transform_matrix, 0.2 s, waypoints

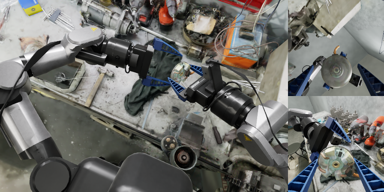R 423 6 358, 36 83 -42, 88 -46 -16, 79. L 433 33 346, 13 -99 -8, 72 4 69, 100. Camera 141 10 996, 25 11 -96, 40 -92 0
right matrix: 0.323 0.876 0.358 0.423 0.312 -0.456 0.833 0.006 0.893 -0.158 -0.421 0.358; gripper: 0.079
left matrix: 0.680 0.721 0.135 0.433 0.154 0.040 -0.987 0.033 -0.717 0.692 -0.084 0.346; gripper: 0.100

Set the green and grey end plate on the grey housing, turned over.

right matrix: 0.322 0.876 0.358 0.423 0.311 -0.456 0.834 0.006 0.894 -0.158 -0.419 0.358; gripper: 0.038
left matrix: 0.681 0.720 0.136 0.432 0.153 0.042 -0.987 0.029 -0.716 0.693 -0.081 0.350; gripper: 0.101
